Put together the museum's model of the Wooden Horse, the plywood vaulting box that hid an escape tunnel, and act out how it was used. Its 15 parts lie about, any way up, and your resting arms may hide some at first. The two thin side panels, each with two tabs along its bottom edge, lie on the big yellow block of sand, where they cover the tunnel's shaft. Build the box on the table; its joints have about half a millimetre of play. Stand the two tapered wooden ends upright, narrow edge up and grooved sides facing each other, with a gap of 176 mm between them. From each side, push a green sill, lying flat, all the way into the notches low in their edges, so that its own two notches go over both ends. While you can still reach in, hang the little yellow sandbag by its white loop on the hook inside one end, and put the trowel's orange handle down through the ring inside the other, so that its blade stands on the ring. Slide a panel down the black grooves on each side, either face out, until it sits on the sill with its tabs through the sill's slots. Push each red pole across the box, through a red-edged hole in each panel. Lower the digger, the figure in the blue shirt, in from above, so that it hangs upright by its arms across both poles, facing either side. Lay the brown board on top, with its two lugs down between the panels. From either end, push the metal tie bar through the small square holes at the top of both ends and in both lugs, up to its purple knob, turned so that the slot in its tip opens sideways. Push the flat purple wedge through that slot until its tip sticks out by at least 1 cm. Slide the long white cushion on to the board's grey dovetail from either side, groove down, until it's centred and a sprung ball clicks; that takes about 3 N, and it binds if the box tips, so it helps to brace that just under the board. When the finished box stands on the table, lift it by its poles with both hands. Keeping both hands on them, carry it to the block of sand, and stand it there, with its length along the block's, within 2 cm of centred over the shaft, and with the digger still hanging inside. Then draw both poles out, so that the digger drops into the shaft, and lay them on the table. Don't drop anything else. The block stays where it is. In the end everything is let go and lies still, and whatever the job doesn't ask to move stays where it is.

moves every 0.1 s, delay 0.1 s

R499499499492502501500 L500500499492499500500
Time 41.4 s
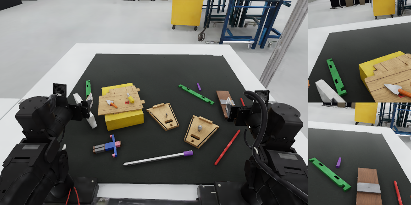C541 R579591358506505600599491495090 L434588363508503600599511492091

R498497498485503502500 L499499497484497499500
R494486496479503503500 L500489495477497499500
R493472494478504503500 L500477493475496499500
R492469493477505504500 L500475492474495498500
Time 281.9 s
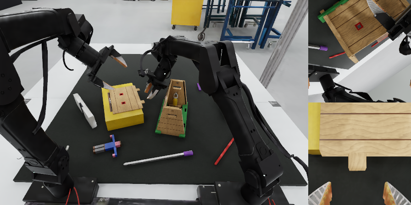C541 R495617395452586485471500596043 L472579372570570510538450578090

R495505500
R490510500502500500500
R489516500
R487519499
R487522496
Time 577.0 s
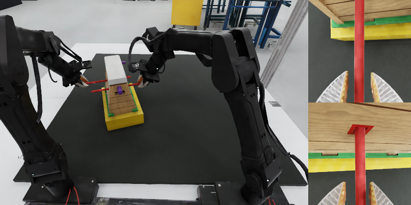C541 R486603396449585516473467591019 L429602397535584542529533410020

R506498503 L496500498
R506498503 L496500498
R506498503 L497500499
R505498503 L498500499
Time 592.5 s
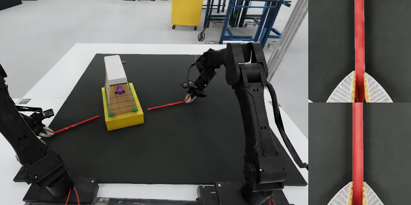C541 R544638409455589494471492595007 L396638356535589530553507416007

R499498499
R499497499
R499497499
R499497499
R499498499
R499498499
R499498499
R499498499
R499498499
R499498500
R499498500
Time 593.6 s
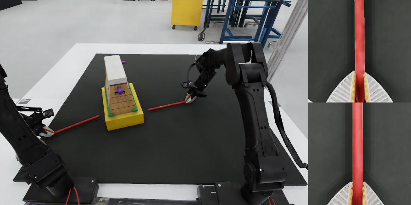C541 R544639409456589494471492595007 L396638357536588530553508416007

R500498500
R500498501
R499498501
R499498501501500501529 L500500500500500500529
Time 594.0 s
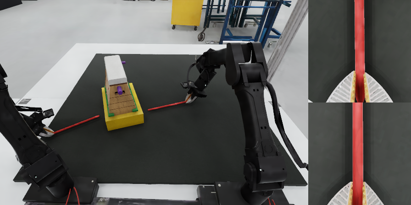C541 R544639408456589493471493596007 L396638357536588530553508416007

R499498501501500501529 L500500500500500500529
R500498501501500501521 L500500500500500500521
R499498501
R499498501
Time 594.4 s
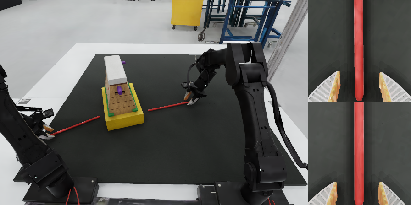C541 R544639408456589493471493596034 L396638357536588530553508416035

R499498501
R499498500 L501500499
R500498499500500500500 L502500498499500499500
R500489498 L503491497
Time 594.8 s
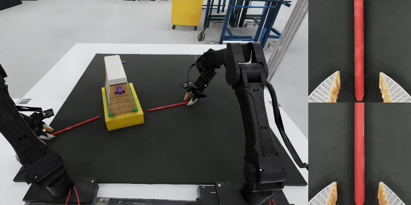C541 R544639408456589493471493596034 L396638357536588530553508416035

R500480498499500500500 L504482496499500498500
R500469497 L503471497
R500457499 L500460500
R499449504502500500540 L495454504502500503540
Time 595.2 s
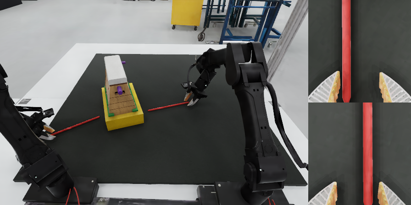C541 R544637406456589490471497596034 L398635355539588528554503416035

R499446505504500501540 L494454504503500503540
R499455504503500501527 L495464503502500503526
R499465503503500500506 L495472502502500502506
R500476503 L496481502
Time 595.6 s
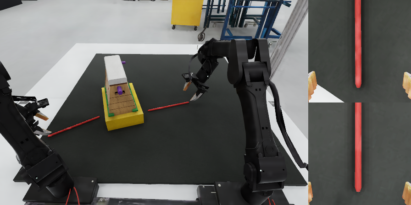C541 R544626408456589492471494596077 L397625356538588529553505416078

R500483501 L495486502502500503500
R500484502 L494488503503500503500
R499485503 L494489503503500504500
R499484503 L493489504503500504500
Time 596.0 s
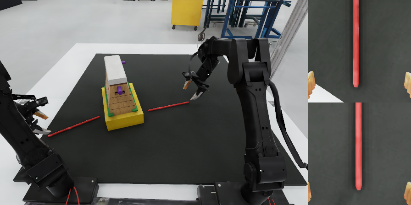C541 R544625408456589492471495596079 L398623356539588528554504416079

R499485504 L493489504503500504500
R500485504 L493490503503500504500
R500489504 L495494502502500503500
R500495501 L497498500
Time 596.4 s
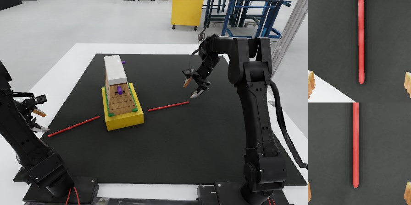C541 R544621409455589494471492595079 L396621357536588531554507416079

hold
R500503499
R500503500
R500503500
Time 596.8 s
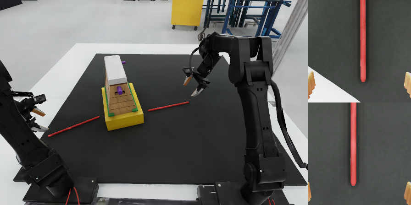C541 R544620409455589495471491595079 L396620357536588531554508416079

R500503500
R501503500
R500503500
R500503500
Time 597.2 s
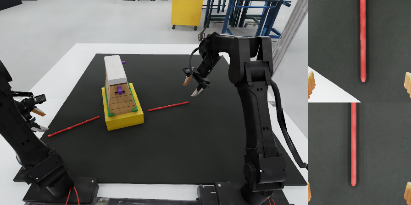C541 R544620409455589495471491595079 L396620357535588531553508416079

R500503500
R501503500
R500503500
R500503500
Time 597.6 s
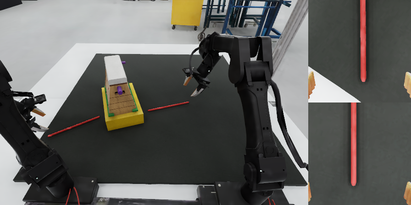C541 R544620409455589495471491595079 L396620357535588531553508416079

R500503500
R500502500
R500502500
R500502500
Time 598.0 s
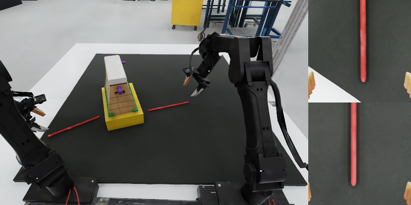C541 R544620409455589495471491595079 L396620357535588531553508416079

R501502500
R500502500
R500502500
hold
R501502500
R501502500
R500502500
hold
R500502500
done
